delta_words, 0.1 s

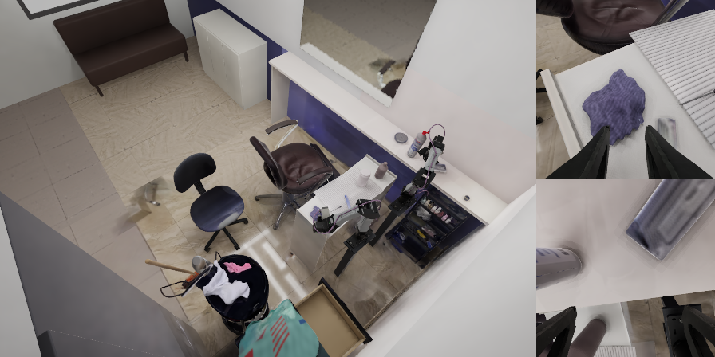R 1112 1612 1282, 21 94 28, 45 16 -88, 89. L 368 1781 928, -9 59 81, 99 -5 14, 29. Camera 2139, 0 82 57, 100 0 0

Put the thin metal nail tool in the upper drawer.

R right 57 down 4 near 6 tipnear 4 cw 23 tipleft 9 open 1 L right 42 up 1 away 38 tipnear 10 cw 23 tipleft 5 close 1
